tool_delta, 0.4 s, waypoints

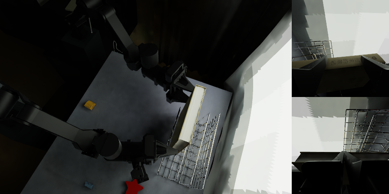R 81 538 81, 100 0 -1, 0 100 -1, 0. L 147 516 250, 76 -11 -65, -11 -99 3, 72. Camera 702, 0 90 43, 100 0 0

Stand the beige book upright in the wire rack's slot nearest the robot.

R494522501501498500500 L493479498499498500499
